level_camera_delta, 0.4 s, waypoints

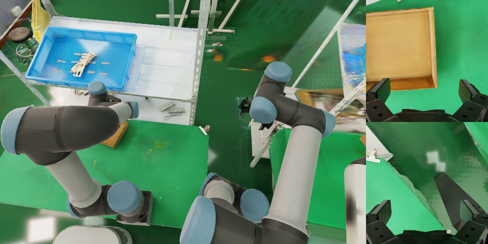R 311 754 458, 1 100 -2, 71 -3 -71, 85. L -375 1024 594, -3 100 -6, 91 0 -42, 85. Camera 1311, 2 86 51, 100 -3 0

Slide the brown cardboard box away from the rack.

R500500500 L435581461498488501500
